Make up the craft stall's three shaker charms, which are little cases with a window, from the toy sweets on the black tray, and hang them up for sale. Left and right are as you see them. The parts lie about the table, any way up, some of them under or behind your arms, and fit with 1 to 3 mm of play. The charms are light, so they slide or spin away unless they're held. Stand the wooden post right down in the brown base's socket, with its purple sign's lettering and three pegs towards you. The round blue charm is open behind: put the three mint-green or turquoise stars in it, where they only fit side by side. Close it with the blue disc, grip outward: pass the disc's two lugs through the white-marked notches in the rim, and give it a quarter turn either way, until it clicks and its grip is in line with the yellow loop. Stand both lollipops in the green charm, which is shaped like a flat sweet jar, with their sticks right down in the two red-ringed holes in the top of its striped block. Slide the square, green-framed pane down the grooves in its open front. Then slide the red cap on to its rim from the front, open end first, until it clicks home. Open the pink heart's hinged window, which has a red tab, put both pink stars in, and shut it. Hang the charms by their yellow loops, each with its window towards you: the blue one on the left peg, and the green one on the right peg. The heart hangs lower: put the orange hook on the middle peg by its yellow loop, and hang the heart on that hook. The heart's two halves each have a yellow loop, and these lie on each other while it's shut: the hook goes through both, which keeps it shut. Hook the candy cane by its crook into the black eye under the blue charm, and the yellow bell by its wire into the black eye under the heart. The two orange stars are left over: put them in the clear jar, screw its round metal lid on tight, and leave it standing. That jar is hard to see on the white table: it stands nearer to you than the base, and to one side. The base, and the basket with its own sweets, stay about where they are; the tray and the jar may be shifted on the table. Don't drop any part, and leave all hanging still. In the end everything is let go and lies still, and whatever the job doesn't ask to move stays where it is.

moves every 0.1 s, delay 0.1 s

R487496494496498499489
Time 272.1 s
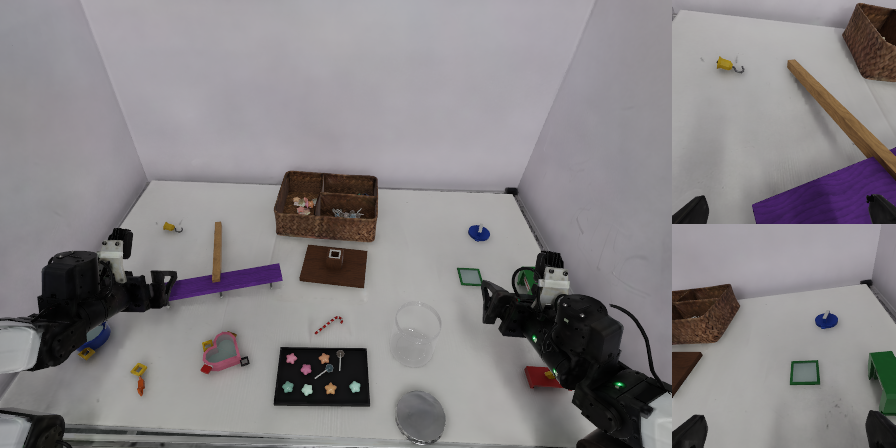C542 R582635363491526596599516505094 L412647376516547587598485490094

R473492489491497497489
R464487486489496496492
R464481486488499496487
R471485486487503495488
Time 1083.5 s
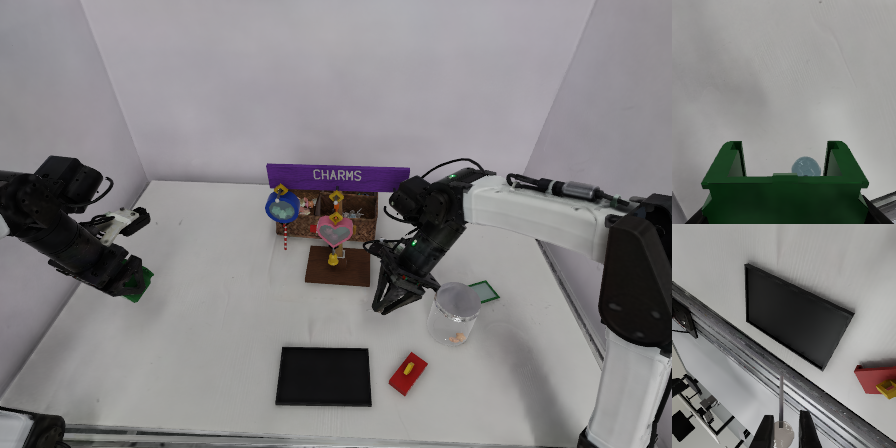C542 R522636350447578468580559510013 L416630356515594530591499458074

R513483497490517496500 L549505499507506486500
R513483496490517496500 L549505500507506486500
R512483496490518496500 L550504501508506486500
R512482496490517497500 L550502501508506486500
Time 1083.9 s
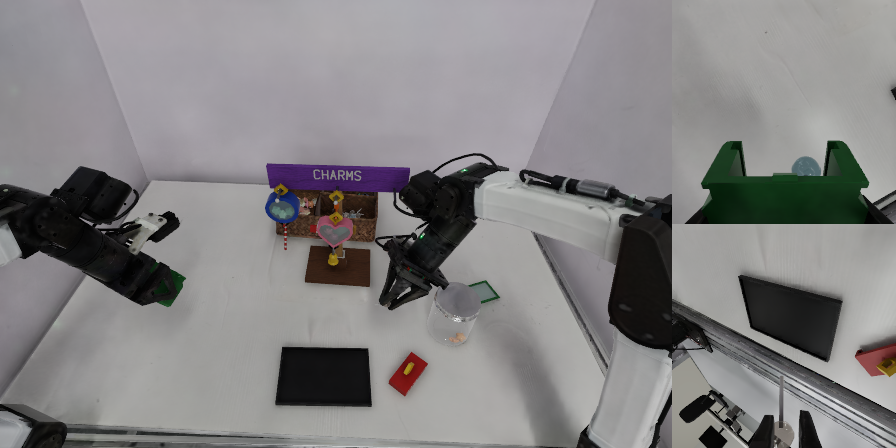C542 R525634351445578471583555492013 L430631355527590534586493449074

R512483496490517497500 L551501502509506485500
R513483496490517497500 L551500502509506485500
R512483495490517497500 L550500502509507485500
R512483495490517497500 L551499502509507484500
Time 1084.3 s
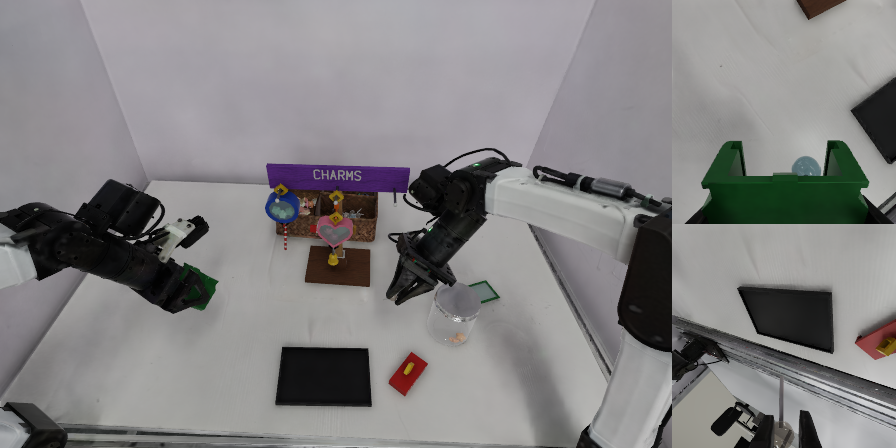C542 R528632352444578473583551476013 L443632354538585537581489442074

R512482495490518497500 L552499503509507484500
R512484495490517497500 L552500503509507485500
R512484495489517497500 L553501503509507485500
R512484495489517498500 L553502504509508485500
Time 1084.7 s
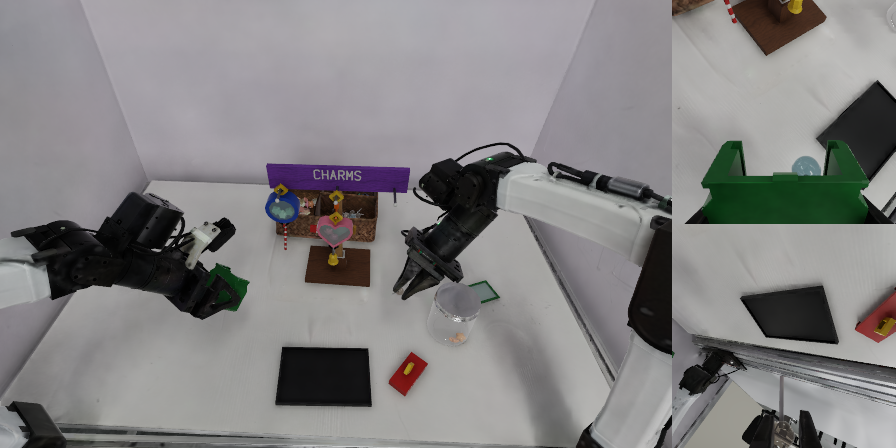C542 R531629354443578476579544457013 L459631354552576540573485433074

R512484495489517498500 L551502504508507485500
R512482496490518498500 L552500504509507485500
R511481495490518498500 L554498503509508484500
R511482495490517499500 L553497501510508484500
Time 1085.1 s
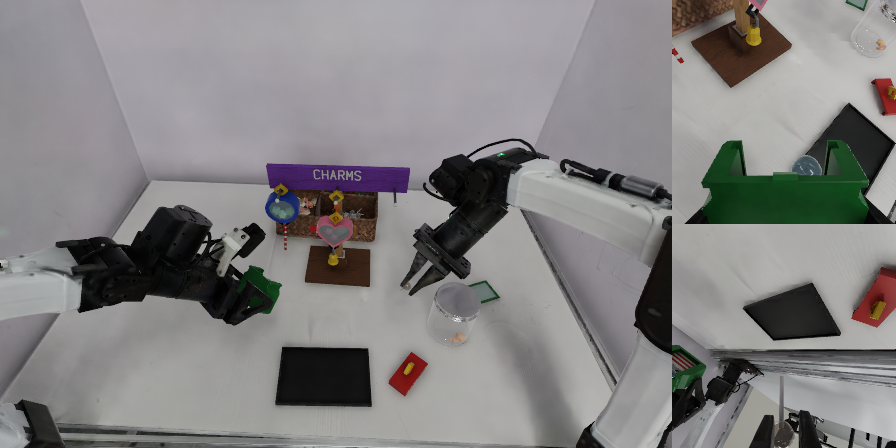C542 R534627355442578478572537441013 L474633355563567540565483426074

R511483495489517499500 L553496502510508484500
R511483496489517499500 L553496501510509484500
R510483495489517499500 L551494501510509484500
R510481495490517499500 L552493500510509483500
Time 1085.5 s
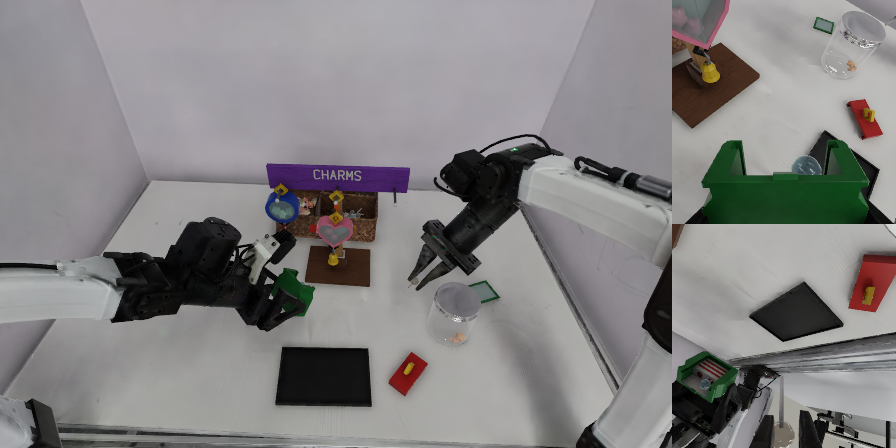C542 R537625356441578480562528427013 L488635355572558538557482420074

R510479495490517500500 L553488499511509482500
R510479496490517500500 L553485499512510482500
R509479497490517500500 L555481499512510481500
R509479497490517500500 L558475501513510480500
